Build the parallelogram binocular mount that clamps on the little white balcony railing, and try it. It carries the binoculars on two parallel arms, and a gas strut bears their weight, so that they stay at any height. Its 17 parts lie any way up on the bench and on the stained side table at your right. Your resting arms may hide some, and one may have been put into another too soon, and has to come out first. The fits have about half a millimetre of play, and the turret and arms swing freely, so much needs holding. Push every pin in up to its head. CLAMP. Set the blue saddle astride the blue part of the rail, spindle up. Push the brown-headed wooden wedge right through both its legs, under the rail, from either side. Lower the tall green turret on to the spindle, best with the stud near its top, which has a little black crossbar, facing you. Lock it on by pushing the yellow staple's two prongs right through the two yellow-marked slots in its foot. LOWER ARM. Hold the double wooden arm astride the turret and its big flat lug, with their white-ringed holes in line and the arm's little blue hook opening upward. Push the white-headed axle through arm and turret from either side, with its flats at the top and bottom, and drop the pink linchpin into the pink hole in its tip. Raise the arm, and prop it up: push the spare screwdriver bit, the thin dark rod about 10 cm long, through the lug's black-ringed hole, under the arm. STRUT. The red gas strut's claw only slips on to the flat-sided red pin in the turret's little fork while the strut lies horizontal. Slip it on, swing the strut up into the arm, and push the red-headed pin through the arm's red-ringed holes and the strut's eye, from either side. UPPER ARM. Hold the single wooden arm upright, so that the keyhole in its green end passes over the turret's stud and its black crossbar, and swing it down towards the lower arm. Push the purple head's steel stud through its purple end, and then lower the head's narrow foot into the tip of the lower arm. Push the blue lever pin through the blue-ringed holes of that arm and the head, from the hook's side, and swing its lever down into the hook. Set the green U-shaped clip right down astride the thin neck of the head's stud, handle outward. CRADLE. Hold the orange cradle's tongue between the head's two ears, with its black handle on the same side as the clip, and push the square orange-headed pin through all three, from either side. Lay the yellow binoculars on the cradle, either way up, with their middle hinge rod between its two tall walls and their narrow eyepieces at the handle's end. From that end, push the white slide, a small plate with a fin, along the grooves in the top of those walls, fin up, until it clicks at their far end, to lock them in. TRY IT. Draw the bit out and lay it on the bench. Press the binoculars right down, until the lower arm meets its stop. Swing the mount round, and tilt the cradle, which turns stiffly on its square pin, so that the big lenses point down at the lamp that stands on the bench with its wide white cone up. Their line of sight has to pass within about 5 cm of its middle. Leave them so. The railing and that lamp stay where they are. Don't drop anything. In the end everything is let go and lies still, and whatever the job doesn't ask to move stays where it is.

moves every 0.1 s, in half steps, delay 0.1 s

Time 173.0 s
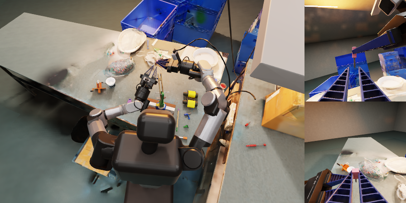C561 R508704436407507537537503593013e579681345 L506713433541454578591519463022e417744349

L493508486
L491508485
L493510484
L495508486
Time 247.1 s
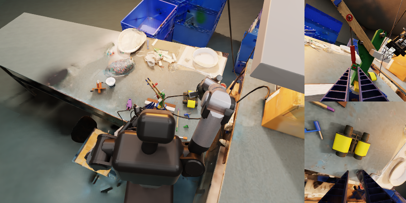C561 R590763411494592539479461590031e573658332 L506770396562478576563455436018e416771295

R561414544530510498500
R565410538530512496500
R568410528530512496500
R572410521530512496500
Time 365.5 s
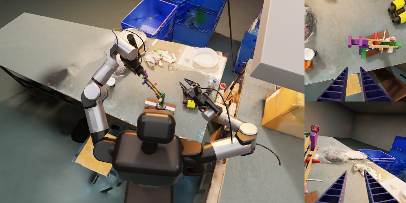C561 R553731418440495580579475557038e618697307 L477717417519596523582498443027e431675356

R530538466508490493500 L455534513508490497505
R542556461505490490500 L443542514508490499500
R529534478504496494500 L468528506506496500500
R520536475500494496500 L466528506506494500500
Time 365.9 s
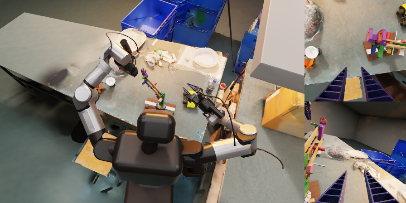C561 R559738412435494576574469560038e618699305 L469722419519594529585499448032e419678354

R515540459500488494500 L455534513508490497500
R523556452497486490500 L443542514508490499500
R516534471500492494500 L466528506506494500500
R514534471498492496500 L466528506506494500506
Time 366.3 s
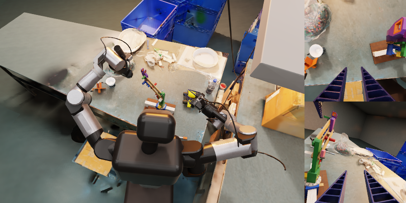C561 R562746404429497571567466566038e619700304 L460729422518592536588501453032e410681351

R509542455496488494500 L455534513508492499506
R513556449491486493500 L443544514508488499500
R510532467496492496500 L466528506504494500500
R510532467496492496500 L466528506504494500500
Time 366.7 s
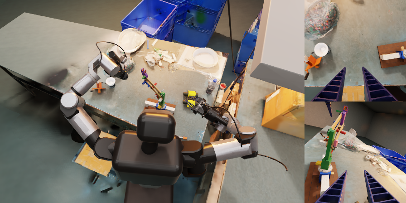C561 R564754395424502564560465572038e619700303 L451735424516589542591502459037e402684347

R507542453492488495500 L457534513510490497500
R511552447489486493500 L443544512508488497500
R506530468494492496500 L466530504504494500500
R508530465494492496500 L464528506506494500505
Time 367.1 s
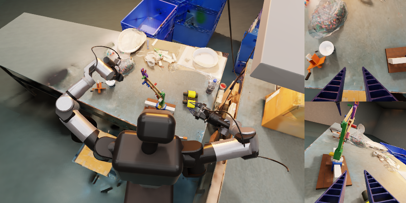C561 R566762387419508558552467578038e619701302 L442742427515587548594503465037e396686342

R507540451492488497500 L455534513508492497505
R512550443488488495500 L441544512508488499500
R506530464492492497500 L466528506504492500500
R508528463492492497500 L466528506504494500500
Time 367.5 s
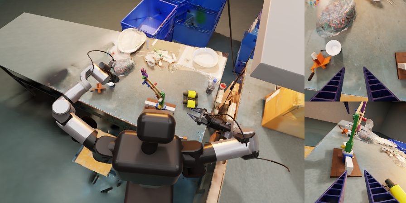C561 R567770377415514551545471584038e619702302 L433748430513584553596503472042e391688338

R509536449490488497500 L457534513508492497500
R512546441486488495500 L443546512508488497500
R506528464490492497500 L464530506506492500500
R508524463492492497500 L464528506504494500505
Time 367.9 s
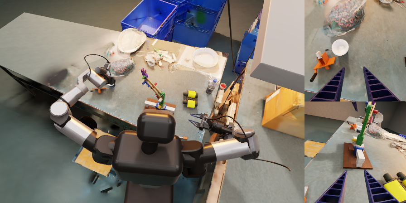C561 R569776368412520543538476589038e620703301 L424754432510580559598503478042e388690335

R511530447488490497500e503510488 L457532513508492497505e485520487
R514540437484488495500e503512486 L439544512508488499500e483522483
R512522463492494497500 L464528506506492498500
R512520463492494499500 L464526508506492498500
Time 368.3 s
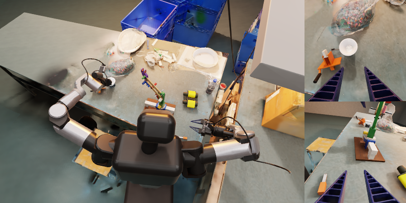C561 R571783357410526535531483594038e620705300 L416761435508577563599503484046e385693332

R513526447488490497500 L453534513508490497500
R516534435484490495500 L439544512508488499500
R509520459490494497500 L460528507504492500500
R511522459488492497500 L462528506504492500500
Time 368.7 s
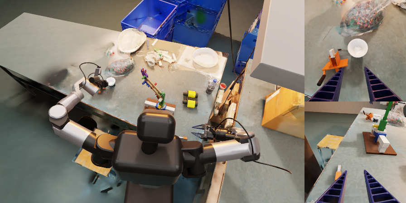C561 R573788347409531527525490596038e620705299 L407767437505573568600502491046e384695331

R515528447486490497500 L453532515508490497500
R514530443486490497500 L447542510508490497500
R509522457490494497500 L462530506506492500500
R503508482e501506490 L470526506504494500500
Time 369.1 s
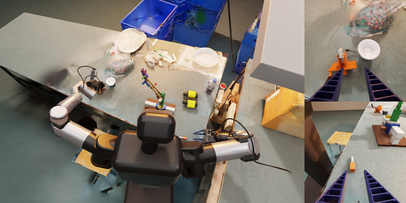C561 R576793337408535518519498598038e620707299 L398773440501569572600501497046e383698330

R500502496e501506490 L473522510504494498500
L470522506502494500500
L478516505502496500500
L482514503502496500500
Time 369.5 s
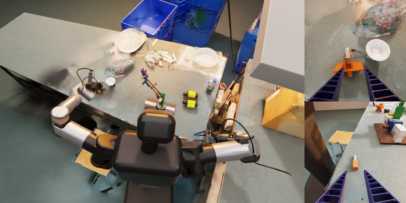C561 R576793336408536517518499598038e620707297 L392777441499567574600500501046e383700331

L484512503502496500500
L488512503
L488512503502498500500
L488512503
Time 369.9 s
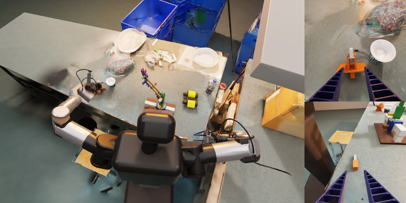C561 R576793336408536517518499598038e620707297 L389779442498566575600500503046e383702331

L490510503502498500500
L494506502
hold
hold
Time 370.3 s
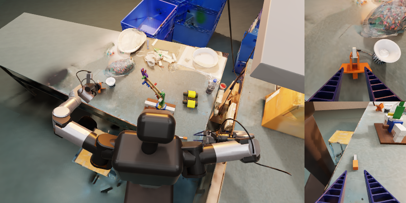C561 R576793336408536517518499598038e620707298 L388780442497565576600500504046e383703332

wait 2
R484526503 L501524512
R470546506 L499544522
R468548506 L497550520
R480536505 L493536514
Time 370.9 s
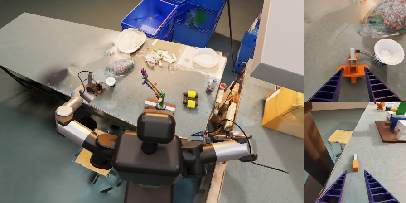C561 R572799336408536517518500598038e620711299 L388786445497565576600500504046e385707335

R480524505498500500500 L495526514500498500500
R478516505 L497520516
R478510505 L497518514
R480506505 L497512512
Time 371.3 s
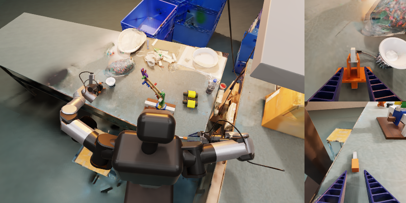C561 R568805337408536517518501598038e619715301 L388792448497565576600499505046e388711338

R484506505 L499506512
R486504505 L501504510
R486502505 L499506510
R486502505 L499506510
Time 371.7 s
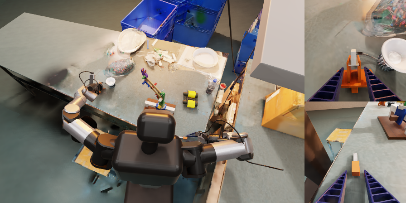C561 R565806338408536516518501598038e619716301 L387793450497565576600500505046e390713340

R484502505 L499506510
R490500505 L501502508
R494498504
R498498504
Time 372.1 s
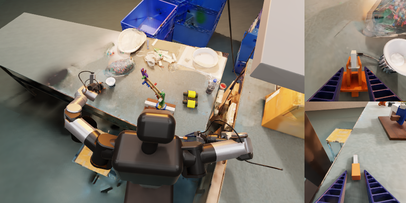C561 R563807338408536516518501598038e619717302 L387795452496565576600500505046e391715342

R498498504
hold
hold
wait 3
R500500500500500500462 L500500500500500500460
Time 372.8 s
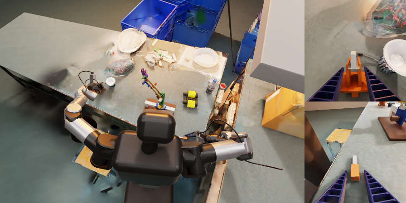C561 R563807338408536517518500598038e619717302 L387794452497565576600500505046e391715342

R500500500500500500462 L500500500500500500460
R500500500500500500476 L500500500500500500469
R500500500500500500485 L500500500500500500473
R500500500500500500485 L500500500500500500473
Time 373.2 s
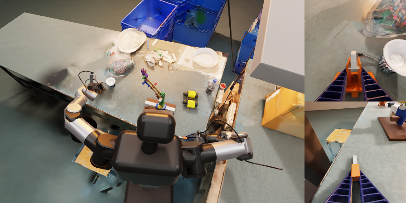C561 R563807338408536517518500598016e619716301 L387794452497565576600500505028e391714342

R500500500500500500485 L500500500500500500473
R500478500 L500478500
R500454500 L500454500
R502444498 L500440502
R500446498 L504442502
R500468500 L504466502
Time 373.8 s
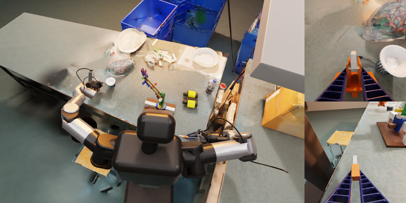C561 R563798338408536517518500598016e620709300 L387786452496565576600500505029e389710340

R500490500 L502486504
hold
hold
hold
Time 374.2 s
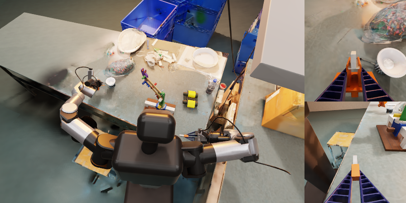C561 R563795338408536517518500598016e620706299 L387783452497565576600500505029e388707338

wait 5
R503478540500504502490 L520470471506504498490
R505454580500508502490 L542440443512508495490
R505440600504510500490 L558432430514512495490
R504440596504510500490 L563438428512514493490
R500440594504510502490 L559438426512514493490
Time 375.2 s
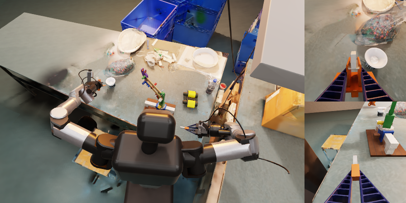C561 R563786353409535522524501597016e620703301 L394771442502557582600497500029e381699327

R498440596504512502490 L559436428512514495490
R494438595502512500490 L568434435514514495490
R490436593502510500490 L573432445516514493490
R484434589504510502490 L579434459516516493490
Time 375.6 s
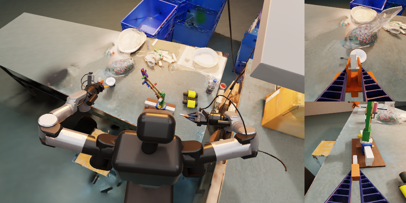C561 R562774373411534529532501595016e619700304 L406755429511548587599493491028e378688314

R476434588502512502490 L582434471518516493490
R465432580502512502490 L583428477520516493490
R455428575504510502490 L581428477520516493490
R444430566502510502490 L581428477520516493490
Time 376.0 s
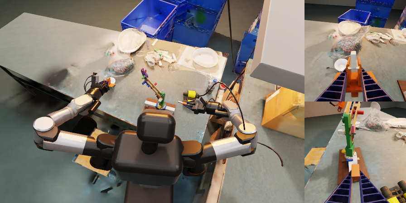C561 R558760390414533538541501591016e617697307 L422740423523534591597490479028e379682308

R436428560502510502490 L581430477520516493490
R427428551502508502490 L581428477522516493490
R423430545502508502490 L581426477522516493490
R416432536502510502490 L581426477520516493490
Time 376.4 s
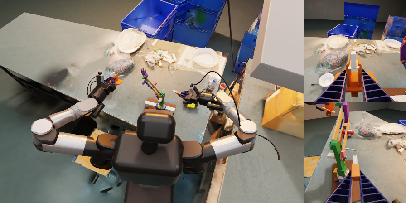C561 R545746403417533546549501587016e616693310 L439724419535518592594489467028e379681306

R412434530502510502490 L581426477520516493490
R407436522502508500490 L585424476522516493490
R407438518502506500490 L585424476522516493490
R405440514502506502490 L586428490522516493490
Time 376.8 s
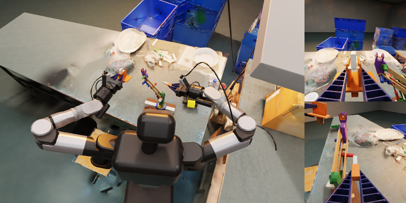C561 R528733410422532553557501582016e612687315 L455708415545502589589490455028e379682308

R405442512502508500490 L586432504522516493490
R416452507502506500490 L572450521518514493490
R432460504502504498490 L558462532516510493490
R440466506500506500490 L551470539514508495490
